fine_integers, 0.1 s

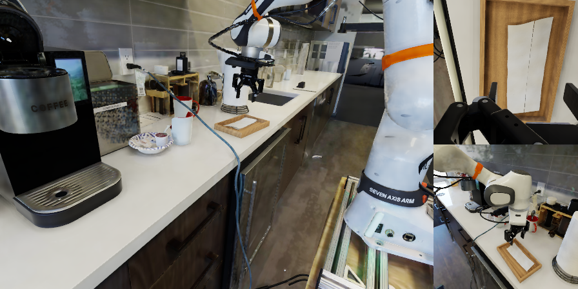R 544 -307 136, 3 1 -100, 100 -7 3, 77. Camera 86 638 375, 48 -77 -41, -83 -55 6
54397,-30663,13627,22909,21257,508,7682

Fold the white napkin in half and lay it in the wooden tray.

53635,-30324,16501,23182,21133,-32,8800
